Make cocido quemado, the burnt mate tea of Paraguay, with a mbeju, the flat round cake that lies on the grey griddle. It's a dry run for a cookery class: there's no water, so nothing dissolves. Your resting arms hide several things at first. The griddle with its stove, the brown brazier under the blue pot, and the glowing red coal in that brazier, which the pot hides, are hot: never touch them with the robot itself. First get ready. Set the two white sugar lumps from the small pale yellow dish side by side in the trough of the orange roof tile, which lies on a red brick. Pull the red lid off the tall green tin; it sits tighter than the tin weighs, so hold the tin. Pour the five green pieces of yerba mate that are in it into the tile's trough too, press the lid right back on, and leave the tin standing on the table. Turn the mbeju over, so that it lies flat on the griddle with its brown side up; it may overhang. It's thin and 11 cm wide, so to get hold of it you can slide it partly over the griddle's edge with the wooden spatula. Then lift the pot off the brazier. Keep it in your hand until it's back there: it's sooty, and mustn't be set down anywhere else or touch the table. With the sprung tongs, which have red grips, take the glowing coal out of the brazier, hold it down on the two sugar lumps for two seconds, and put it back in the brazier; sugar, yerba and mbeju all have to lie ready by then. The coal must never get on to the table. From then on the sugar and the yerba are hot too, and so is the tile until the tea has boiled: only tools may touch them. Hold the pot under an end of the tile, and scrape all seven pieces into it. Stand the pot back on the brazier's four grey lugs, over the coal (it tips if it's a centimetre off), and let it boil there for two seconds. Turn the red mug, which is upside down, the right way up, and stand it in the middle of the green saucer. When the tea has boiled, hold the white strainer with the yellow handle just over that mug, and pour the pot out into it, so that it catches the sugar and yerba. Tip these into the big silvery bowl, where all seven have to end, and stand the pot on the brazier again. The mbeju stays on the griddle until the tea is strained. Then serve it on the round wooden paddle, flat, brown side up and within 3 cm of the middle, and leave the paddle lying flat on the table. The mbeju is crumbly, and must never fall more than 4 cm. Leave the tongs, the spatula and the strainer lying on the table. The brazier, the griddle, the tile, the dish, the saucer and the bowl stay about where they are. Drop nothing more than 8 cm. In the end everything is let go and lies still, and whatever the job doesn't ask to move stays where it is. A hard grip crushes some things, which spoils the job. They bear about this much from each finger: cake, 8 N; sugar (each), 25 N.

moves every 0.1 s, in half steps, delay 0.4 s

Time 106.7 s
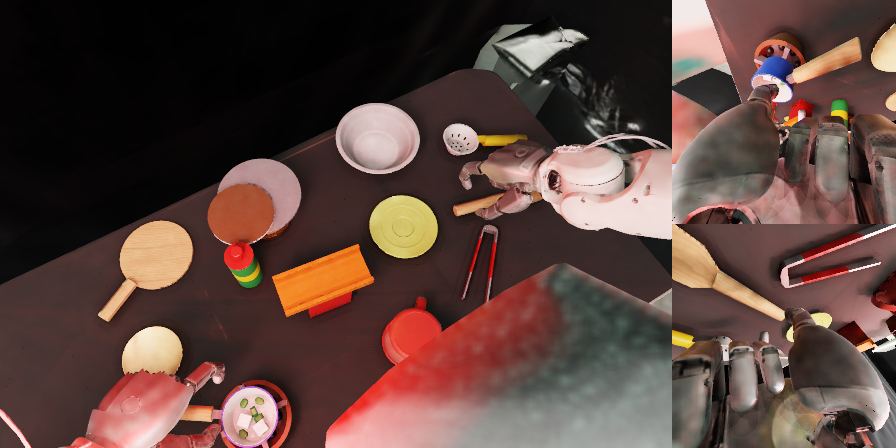C566 R566690351480598495527500404045e644597296 L462668263529596504499497600054e433594165

L620500548497534510511
L620506548498542511514
L622510549501550510510
L614516544503556511507
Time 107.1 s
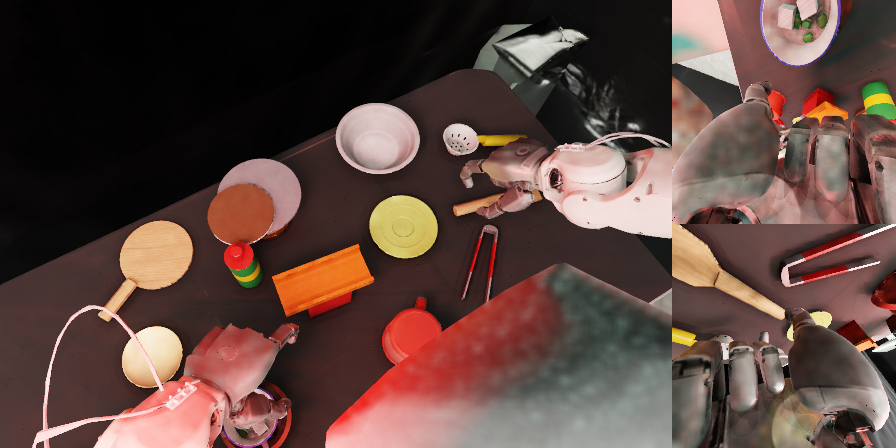C566 R567690351480598495527500404045e644597296 L486666273520598495508503600075e431606181

L605520539505562512500
L587524530506562513500
L570524523507558511500e538454608
L549520515507546509500e531446586
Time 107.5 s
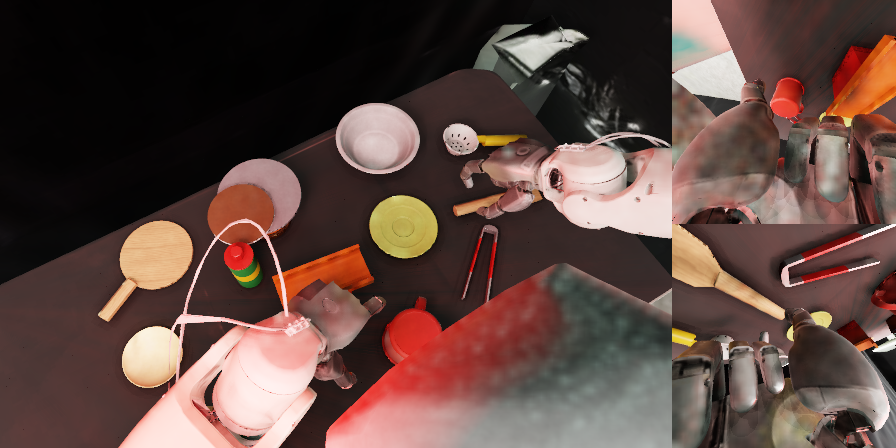C566 R567690351480598495527500404045e644597296 L511668283509599490540506592091e435617208

L531516514505536508500
L517508507502518504500
L506500501e505488512
Le500490504
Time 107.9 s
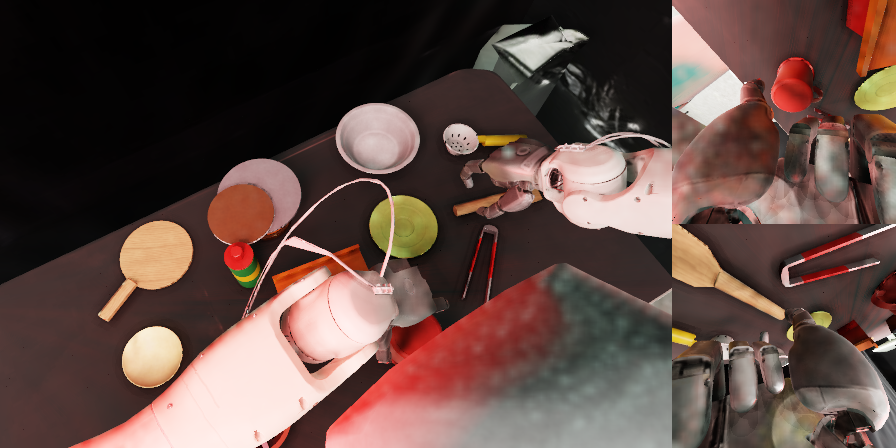C566 R567690351480598495527500404045e644597296 L527674289497600493574507567093e443613231

hold
hold
hold
hold
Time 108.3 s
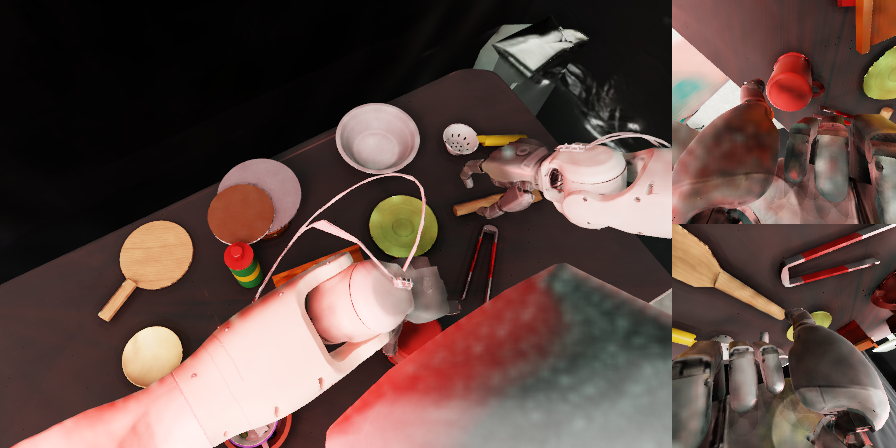C566 R567690351480598495527500404045e644597296 L530675291493600495581508558093e446609238

hold
L499516497
L497532494
L496544495e505488512
L498550499e509484519
L499540502
L500532500
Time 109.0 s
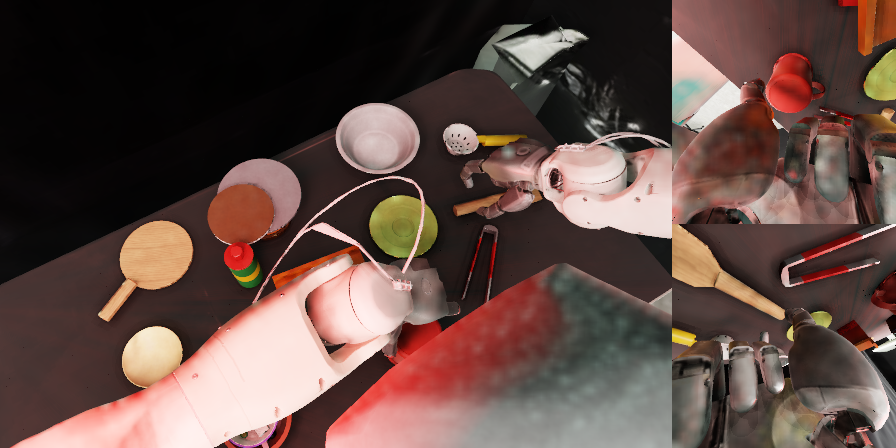C566 R567690351480598495527500404045e644597296 L530677290493600495581508558093e446609238

L500518500500500500460
L500504500500500500460e502490508
L500500500500500500460e502488508
L500500500500500500460
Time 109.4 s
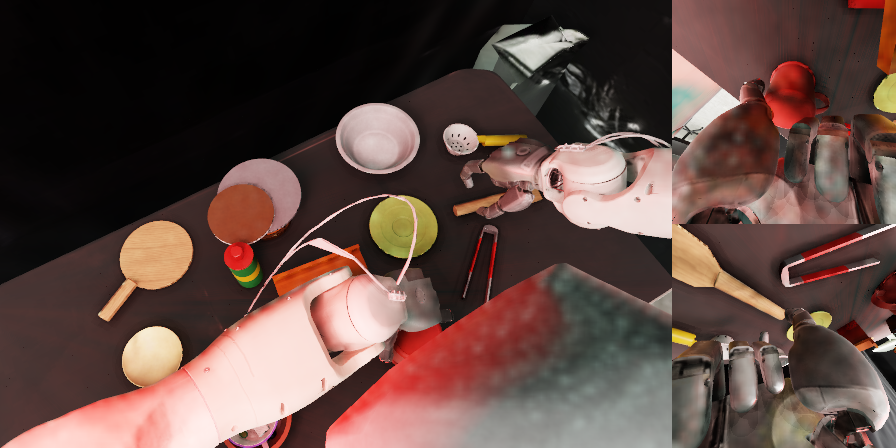C566 R567690351480598495527500404045e644597296 L530686290493600495581508558093e447608240

L500500500500500500460
hold
hold
hold
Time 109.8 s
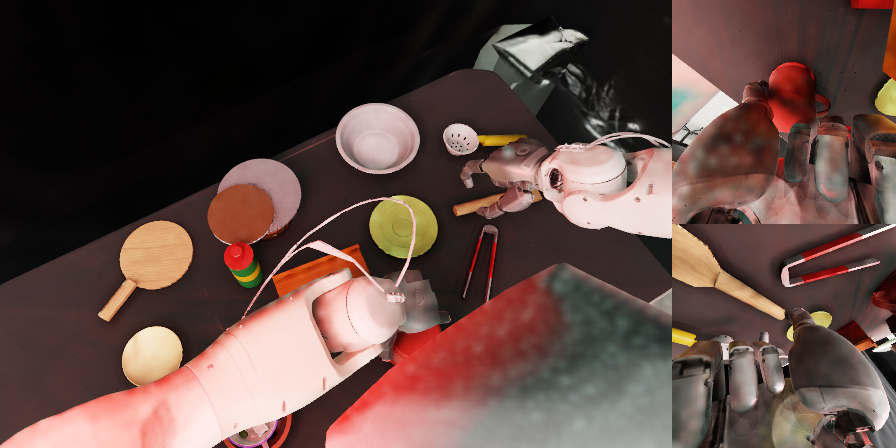C566 R567690351480598495527500404045e644597296 L530688290494600495581508558082e448607241

hold
R497482498492500509500 L501476503
R491464495485500517500 L501450503502498497490
R489442496479502525500 L501432514508490475490
R487428495472502532500 L501424526514484457490
R485414494467502536495 L499416537518480446490e458502441
R483406490466500538495 L501410542519478439490e466508443
R479400488465500540495 L500408547519478439490
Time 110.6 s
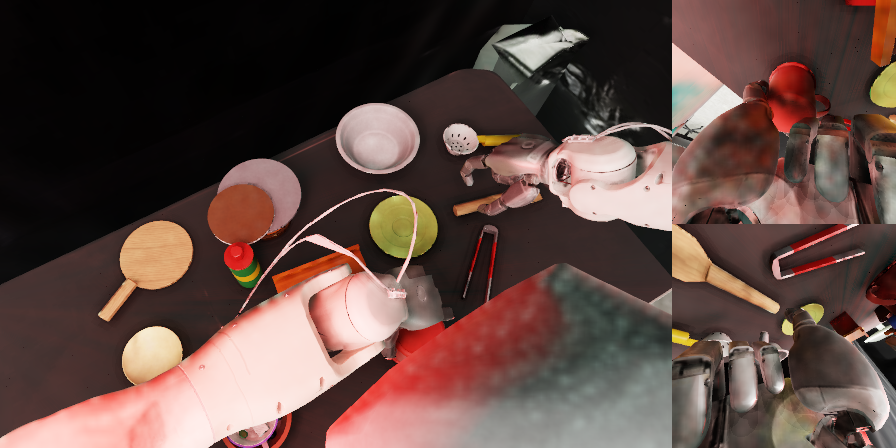C566 R565684350471595487527495404045e645595295 L531680290498600496580503559082e446605239

R478398487464502541500 L504406549519478439490
R475398483464502541500 L505408551520478438490
R473400482464500541500 L505410551520480438490
R472406481466500542500 L504416549520482438490
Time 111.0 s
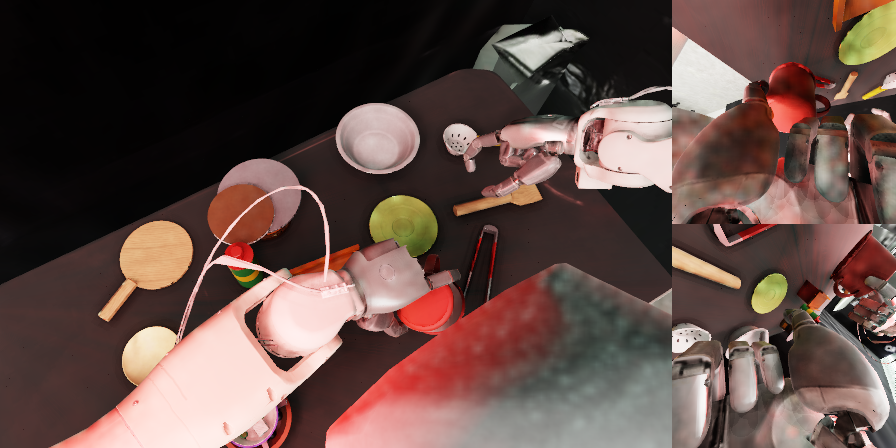C566 R562666348446577465530478407041e649592291 L531662298538592512564465568082e438607228

R469410477467500541500 L505420547522482439490
R469422477469500537500 L504430540521484440490
R469432477470500536500 L505438535517484443490
R474452478477500528500 L505456526513488454490
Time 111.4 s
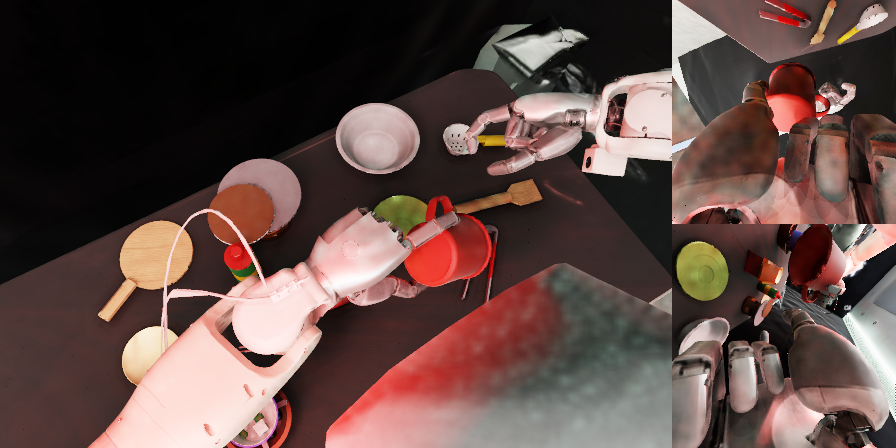C566 R556644344426544449538464415039e650591290 L532642309571562533529432567082e439615222

R478466482481500521500 L504468516511492465490
R487482490489500510500 L502484508506496482490e526534495
R496496495 L502496501e514520492
hold
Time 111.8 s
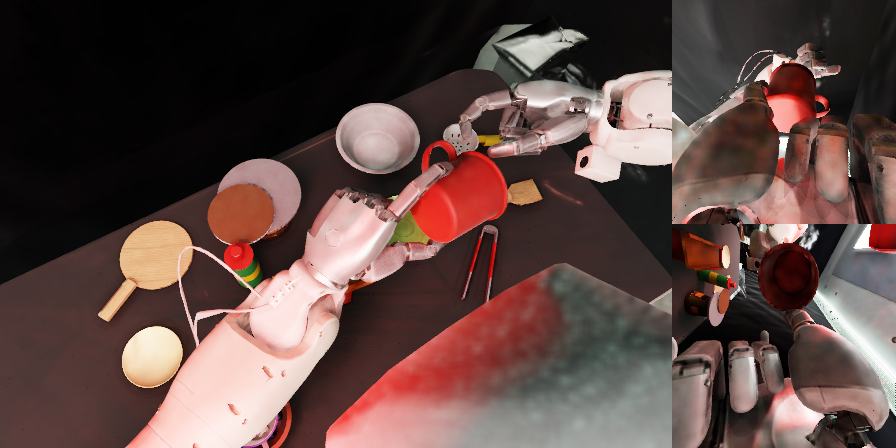C566 R550628340419510443549458424039e650591290 L533628318585523548489419557082e445626224

hold
hold
hold
R488502493502496504500
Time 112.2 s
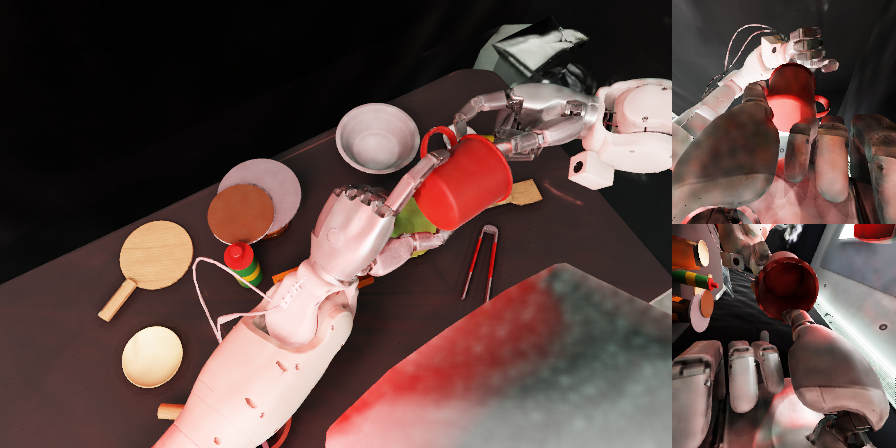C566 R547625338418500442552456426039e650591290 L534625319585511551478419554082e450631224

R473504486504494505500
R464504479
R461500472
R468500476
R474500480
R486500489499500502463
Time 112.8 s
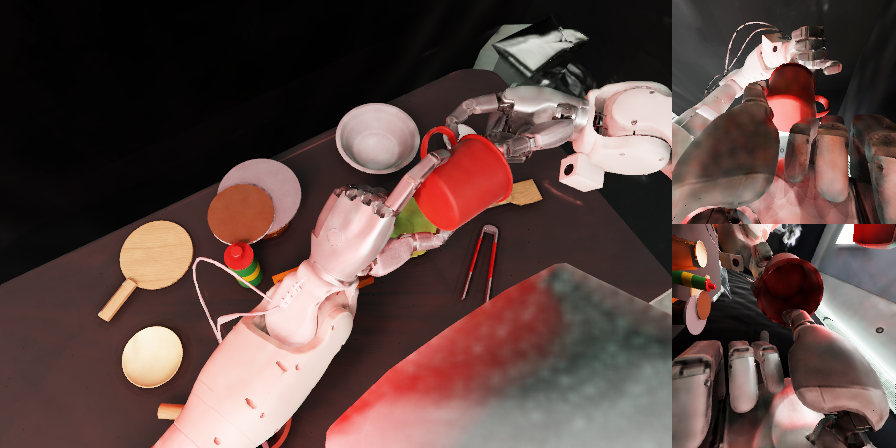C566 R544625336420500441554459427039e648592291 L534625319585511551478419554082e450631224

R497500498499500502463
R500500500498500499492
hold
hold
